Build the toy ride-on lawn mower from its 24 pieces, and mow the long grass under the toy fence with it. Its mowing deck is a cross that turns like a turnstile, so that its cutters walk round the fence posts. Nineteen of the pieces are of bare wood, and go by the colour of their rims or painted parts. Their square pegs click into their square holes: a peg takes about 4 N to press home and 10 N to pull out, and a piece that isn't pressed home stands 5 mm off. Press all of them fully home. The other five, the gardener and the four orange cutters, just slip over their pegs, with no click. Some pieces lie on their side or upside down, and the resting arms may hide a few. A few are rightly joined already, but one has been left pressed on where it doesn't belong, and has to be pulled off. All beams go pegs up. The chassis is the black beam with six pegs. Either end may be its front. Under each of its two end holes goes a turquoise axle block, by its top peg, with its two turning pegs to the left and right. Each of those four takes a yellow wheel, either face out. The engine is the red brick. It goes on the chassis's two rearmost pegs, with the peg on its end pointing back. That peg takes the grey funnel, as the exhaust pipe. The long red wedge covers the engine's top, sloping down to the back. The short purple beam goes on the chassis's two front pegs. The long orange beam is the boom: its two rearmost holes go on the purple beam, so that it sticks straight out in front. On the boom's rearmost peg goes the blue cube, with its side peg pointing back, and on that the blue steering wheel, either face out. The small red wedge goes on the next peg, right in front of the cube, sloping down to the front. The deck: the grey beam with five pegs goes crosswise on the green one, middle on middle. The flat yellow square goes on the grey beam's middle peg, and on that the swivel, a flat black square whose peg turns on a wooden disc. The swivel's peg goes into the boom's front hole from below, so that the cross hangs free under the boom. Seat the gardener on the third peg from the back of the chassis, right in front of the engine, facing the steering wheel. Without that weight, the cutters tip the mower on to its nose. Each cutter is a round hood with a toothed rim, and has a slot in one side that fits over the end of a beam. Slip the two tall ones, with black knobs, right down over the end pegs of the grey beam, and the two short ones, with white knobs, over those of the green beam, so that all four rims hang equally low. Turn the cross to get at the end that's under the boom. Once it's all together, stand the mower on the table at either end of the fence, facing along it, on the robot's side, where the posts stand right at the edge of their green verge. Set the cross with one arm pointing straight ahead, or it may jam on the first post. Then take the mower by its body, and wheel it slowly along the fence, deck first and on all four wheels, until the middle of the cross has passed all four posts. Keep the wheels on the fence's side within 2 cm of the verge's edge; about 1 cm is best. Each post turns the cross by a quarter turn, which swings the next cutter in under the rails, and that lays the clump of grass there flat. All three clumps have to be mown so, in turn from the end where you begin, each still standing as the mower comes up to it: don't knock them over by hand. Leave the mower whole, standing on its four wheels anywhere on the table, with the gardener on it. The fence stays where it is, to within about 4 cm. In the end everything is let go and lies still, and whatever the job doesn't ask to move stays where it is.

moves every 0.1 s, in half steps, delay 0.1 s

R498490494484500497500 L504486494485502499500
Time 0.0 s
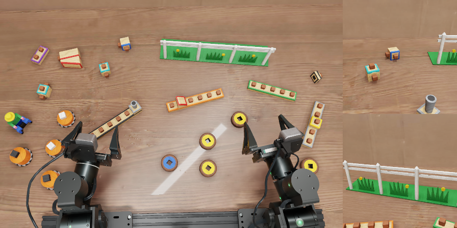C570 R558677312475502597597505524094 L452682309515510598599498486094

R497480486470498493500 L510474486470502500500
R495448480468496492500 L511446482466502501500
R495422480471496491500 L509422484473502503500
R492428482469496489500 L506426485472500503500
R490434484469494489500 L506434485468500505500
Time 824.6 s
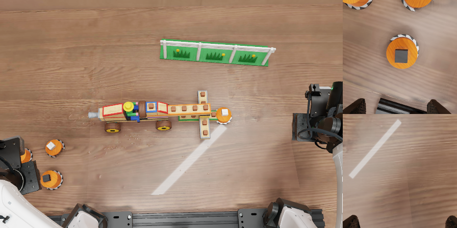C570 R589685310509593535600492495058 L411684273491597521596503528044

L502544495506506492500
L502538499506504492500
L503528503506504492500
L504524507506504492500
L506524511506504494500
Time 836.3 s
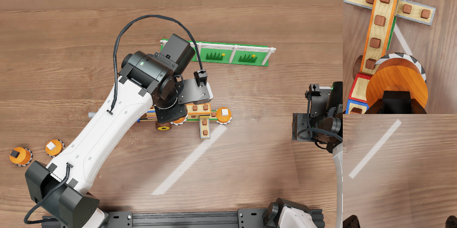C570 R589685310509593535600492495058 L507672315527596508522502403017

L564484495505514496490
L560496490503514497490
L566502490505514496490
L584510486505518496490
L564534491503512497490
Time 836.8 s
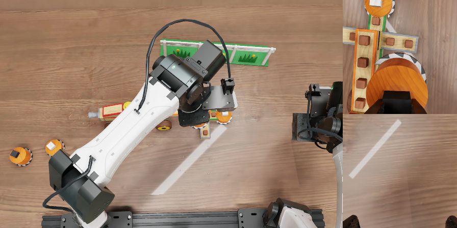C570 R589685310509593535600492495058 L521675312528596504509502400017

L540552499503506497490
L516564499
L503550490
L503538490
L504536494
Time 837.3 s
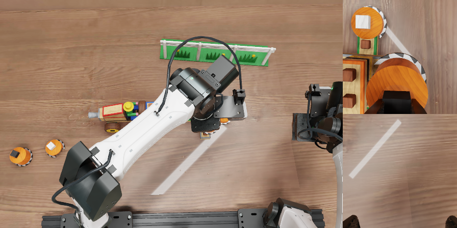C570 R589685310509593535600492495058 L526685313530595505506503400017

L502538493
L500528494
L501520496
L502516495
L502518495
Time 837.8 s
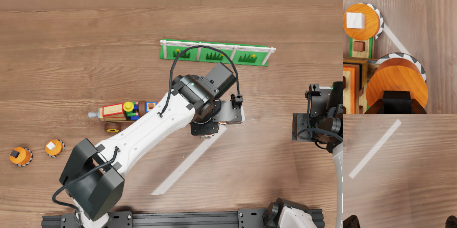C570 R589685310509593535600492495058 L526692313529595505506503400017

L502516495
L502514495
L502516495
L503512497
L503508497
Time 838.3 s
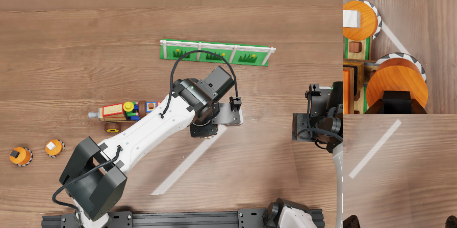C570 R589685310509593535600492495058 L526695312530595505506503400017

L503504497
L503502497
L501502497
L501502497
L501502497
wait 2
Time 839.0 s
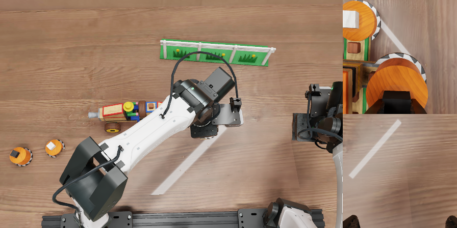C570 R589685310509593535600492495058 L526695312529595505506503400017

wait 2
L497508499499502503490
L496512499
L496514499497504503490
L496514499497506503490
L496516499497506503490
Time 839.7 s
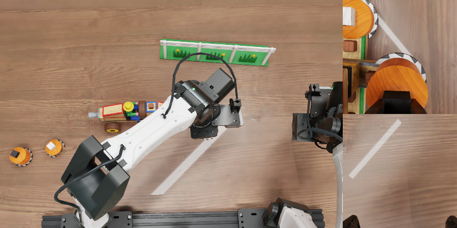C570 R589685310509593535600492495058 L526698312528596504506502400017

L496510499496506501490
L496504501498506501490
hold
hold
hold
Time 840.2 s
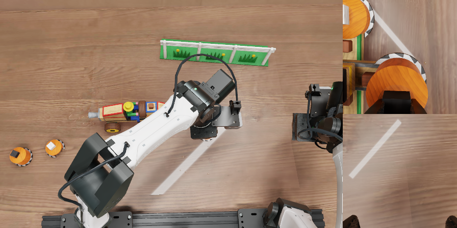C570 R589685310509593535600492495058 L526699312527596503505502400017

hold
hold
hold
hold
hold
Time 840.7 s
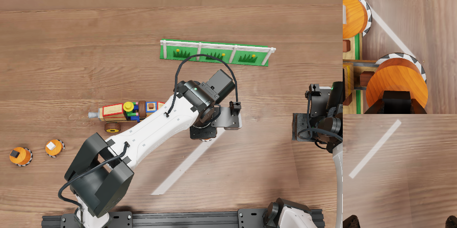C570 R589685310509593535600492495058 L525699311526596502502501400017

hold
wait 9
L499500503
L498502501498498501490
L496504501
hold
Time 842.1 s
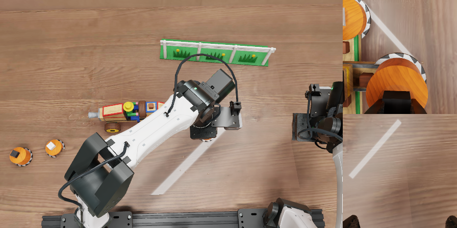C570 R589685310509593535600492495058 L526699311527596501502501400017

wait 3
L500504500
L499510498498500501490
L499514496497500503490
L497518497
L497516499
L498514501499500503490
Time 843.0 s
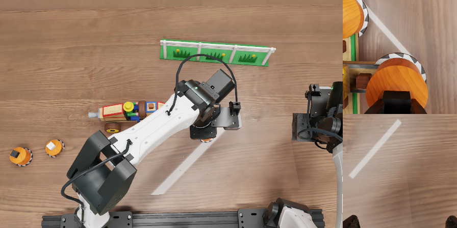C570 R589685310509593535600492495058 L525701311526597500503499400017

L497518503499500504490
L496522506
L496520508500498506490
L496520508502498506490
L496520508
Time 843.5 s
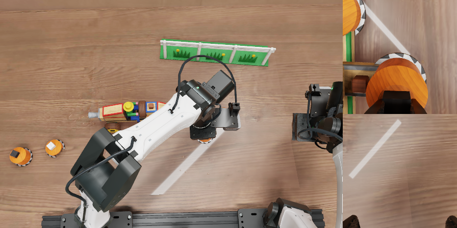C570 R589685310509593535600492495058 L525705311523597497503497400017

L496518508502500506490
L494520506502500506490
L494522506503500508490
L493518504503500503490
L492520503504500499490
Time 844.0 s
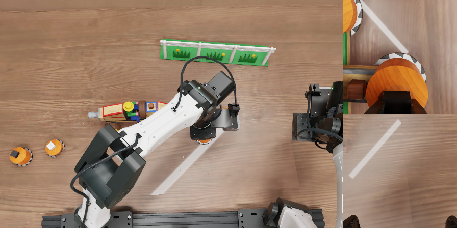C570 R589685310509593535600492495058 L525707312523597497503496400017

L491520499505500496490
L485518493502500495490
L485508493
L486498490
L488498489
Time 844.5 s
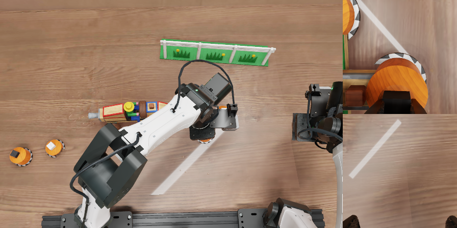C570 R589685310509593535600492495058 L526710313526597498504497400017

L488498489
L488500489
L489500491
L492502494
L495502498
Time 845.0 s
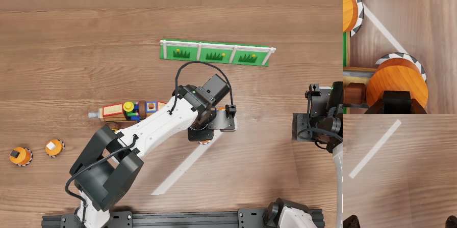C570 R589685310509593535600492495058 L525709312527596499503498400017

L497502497
L497502499
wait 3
L501500497
L506498498
L506498498501500502528
L506498500502500499528
L506498500502500499520
L506498500
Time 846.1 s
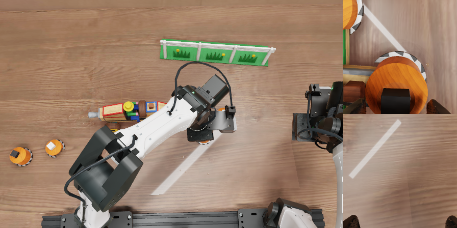C570 R589685310509593535600492495058 L524710311526597499503498400044

L509494501
L509494501
L508494504
L506494504
L505474513505500496500
L503454520509498495500
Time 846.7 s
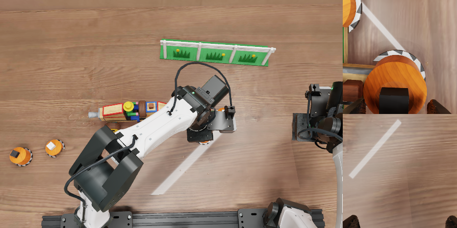C570 R589685310509593535600492495058 L524710311526597499503498400044

L499434522508498493500
L498420520508498493500
L498414511503488497500
L501414504497476503500
L502404506493464504500
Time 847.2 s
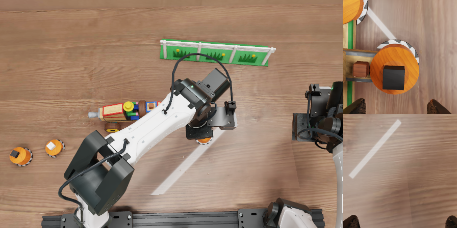C570 R589685310509593535600492495058 L521698310522597497508495400044

L506394513495454504500
L498408524497448503500
L487432530498446505500
L469466532494446506500
L458486538494444508500
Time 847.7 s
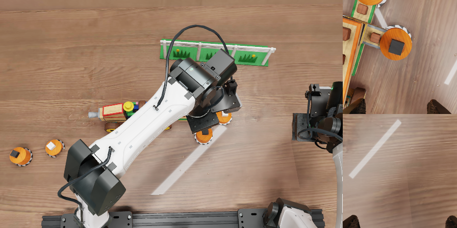C570 R589685310509593535600492495058 L519679311520598499536492407044

L446498541492442509500
L444500540494444508500
L443500536496446506500
L438498534496446506500
L433498527496446506500
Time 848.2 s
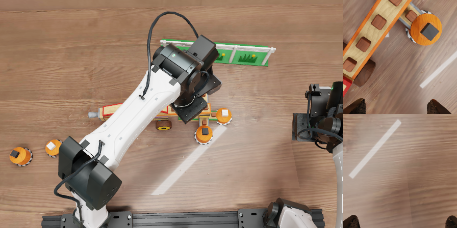C570 R589685310509593535600492495058 L508679318515599500567490426044

L429498522496446508500
L428498518496446508500
L427498514496446508500
L424500513494446508500
L424500511494446508500
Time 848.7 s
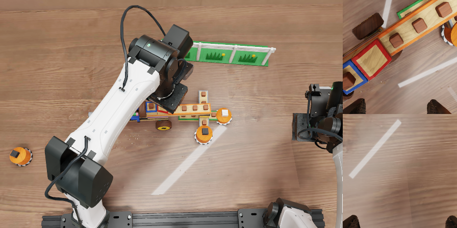C570 R589685310509593535600492495058 L494679322511599501588491454044

L426500512496446508500
L427500510496446508500
L426500506496446508500
L425502504496446508500
L425500502496446508500
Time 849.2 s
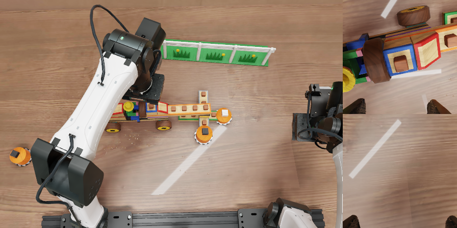C570 R589685310509593535600492495058 L481679325507600501599493488044

L425500502494446508500
L448500501496462508500
L453502499498466507500
L455502498498468505500
L451500498498468505500
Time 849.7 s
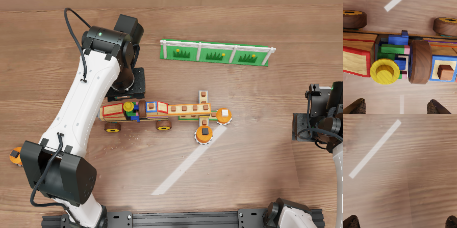C570 R589685310509593535600492495058 L471679326504600500599496514044

L463500496498476505500
L468500494499480504500
L470500493499482504500
L468500494499482504500
L469500496498482505500
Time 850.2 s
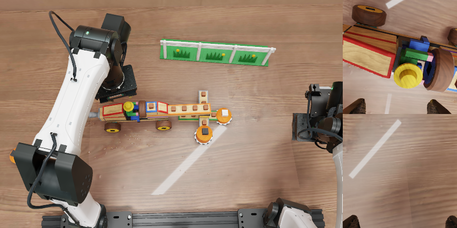C570 R589685310509593535600492495058 L465679326503600499596497528044

L471502495498484505500
L471502495498484505500
L473502496499486504500
L480502496499490504500
L484502495499494504500
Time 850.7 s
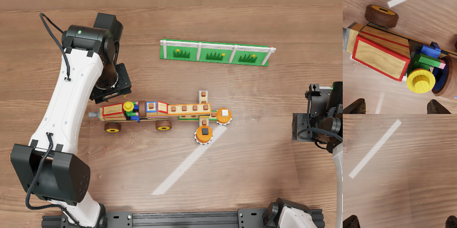C570 R589685310509593535600492495058 L462679326502600499593498536044

L488502496
L488502496
L488500496
L488502496
L490500495
L494500496
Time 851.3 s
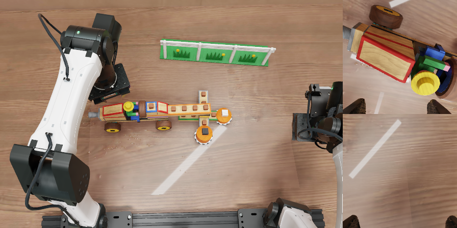C570 R589685310509593535600492495058 L461679326501600498593500537044

hold
hold
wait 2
L478500499498484501500
L458500500497468503500
L442500497495454504500
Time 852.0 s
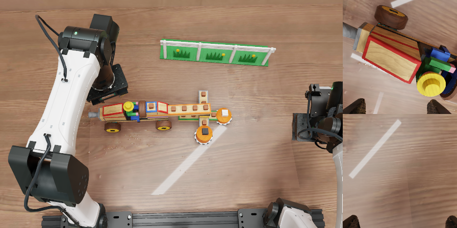C570 R589685310509593535600492495058 L457679326500600498590501544044

L439500495496450506500
L439500495498450505500
L439500495498450505500
L441500493496450506500
L442500490496450508500
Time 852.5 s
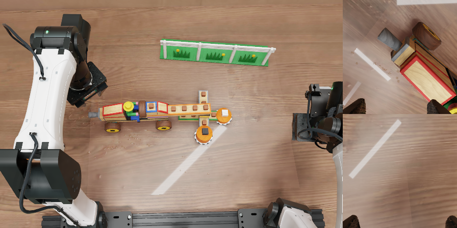C570 R589685310509593535600492495058 L444679324498600495570505571044

L442500492501450508500
L442500492504448507500
L442500490503448508500
L442498490502448506500
L442500490500448506500
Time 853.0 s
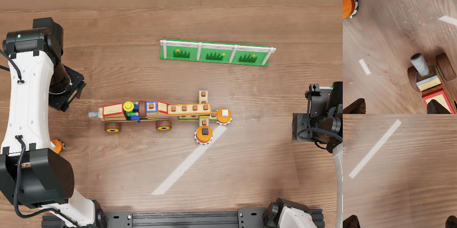C570 R589685310509593535600492495058 L431679321496600493542508591044

L442500490500448506500
L442500490501450508500
L442500490503450508500
L442500490503450509500
L441500488503448509500
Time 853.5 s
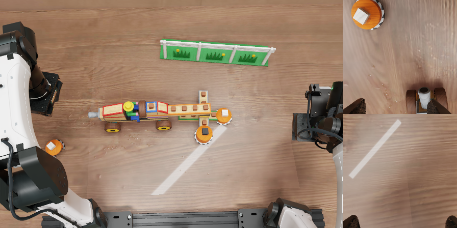C570 R589685310509593535600492495058 L419679318495600492508509599044

L442502486501448508500
L442502484500448506500
L442502486501450508500
L442502490503450509500
L442502490503450509500
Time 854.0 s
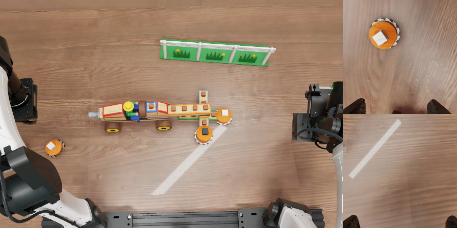C570 R589685310509593535600492495058 L407679312493599490474508596044

L439502489501448510500
L439502487499448509500
L437502490499448509500
L439506487496448508500
L440506485496448506500
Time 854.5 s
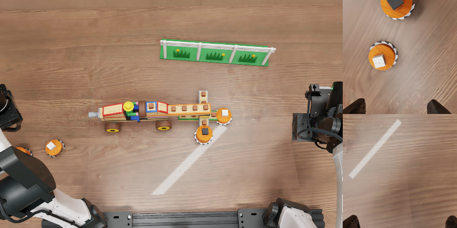C570 R589685310509593535600492495058 L396678307492599488442506581044

L442512484496448508500
L444516483494448508500
L451532487494450508500
L457544491492450509500
L472538497494464506500
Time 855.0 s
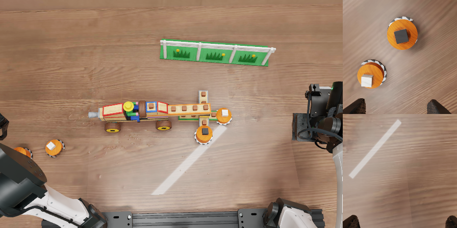C570 R589685310509593535600492495058 L387680302492598483418503558044

L487550498487472498500
L492556501484478495500
L493560504483480493500
L495554504485484494500
L497542503490490497500
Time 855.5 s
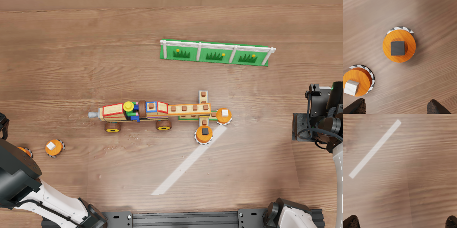C570 R589685310509593535600492495058 L385687301496597476410507544044

L496536501490494497500
L498536501490496495500
L497538499489498493500
L497540497489498493500
L496540495489498493500
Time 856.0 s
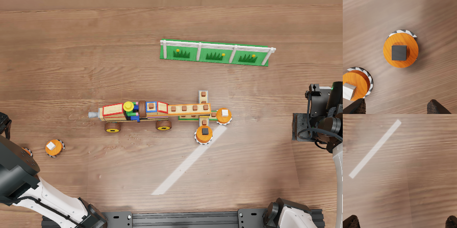C570 R589685310509593535600492495058 L385690301497596473409509541044

L495538498491498492500
L496532499492498494500
L496528501494500496500
L498524501494500496500
L498524501494500496500
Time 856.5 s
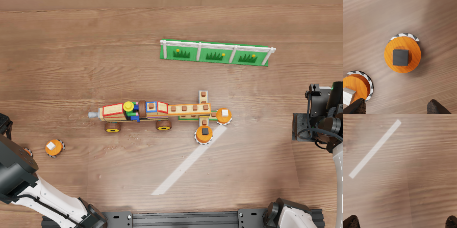C570 R589685310509593535600492495058 L385692300499596471409511540044

L498522501494500496500
L498518501
L498510501
L498504501
hold
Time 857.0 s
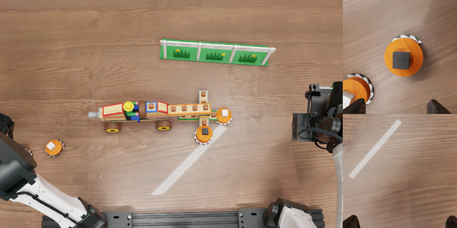C570 R589685310509593535600492495058 L385695300501595469409513539044

hold
L502526487505500509500
L505550471511498515500
L512530466508498510500
L507510470510500511500
L499512484514502516500
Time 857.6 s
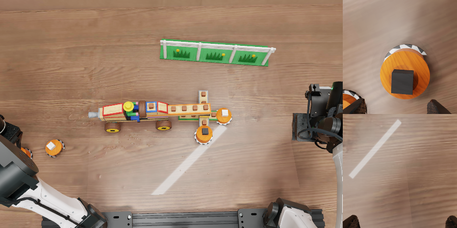C570 R589685310509593535600492495058 L385705297496596473408507538044

L502512482508502512500
L505510484504504505500
L501506491503504503500
L499504492
L498502494501504502500
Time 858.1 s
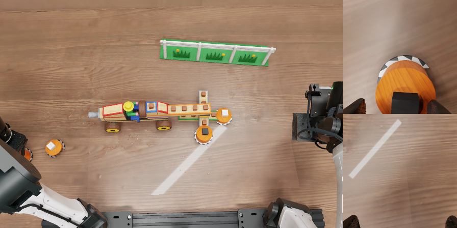C570 R589685310509593535600492495058 L385712294493596475407503537044

L498502494
L499500496
hold
L503496497
L501494504503506501500
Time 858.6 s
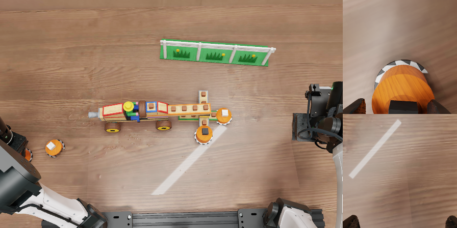C570 R589685310509593535600492495058 L385713293492596475407502537044

L501492508505506502500
L498490513506506504500
L500488513505506502493
L501486510505506502493
L501486510505504502500
